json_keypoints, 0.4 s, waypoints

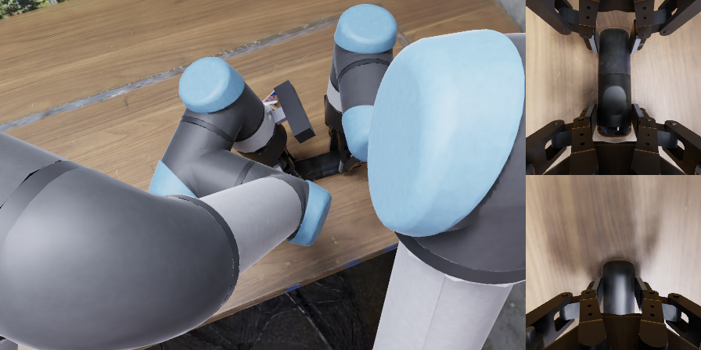R 464 -284 32, 1 0 -100, -99 10 -1, 36. L 472 -197 24, -5 -42 -91, -100 10 0, 39. Camera 2 58 879, 48 -21 -85, -40 -92 0
{"right": {"points": [462.8, -284.6, 151.6, 491.4, -287.3, 31.7, 435.7, -281.7, 31.4]}, "left": {"points": [477.9, -147.1, 133.1, 443.1, -194.2, 24.3, 501.8, -200.0, 24.0]}}

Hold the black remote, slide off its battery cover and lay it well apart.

{"right": {"points": [454.9, -361.7, 160.0, 465.5, -362.5, 40.0, 445.3, -360.5, 39.9]}, "left": {"points": [477.7, -147.0, 133.1, 462.3, -196.2, 24.2, 482.2, -198.1, 24.1]}}
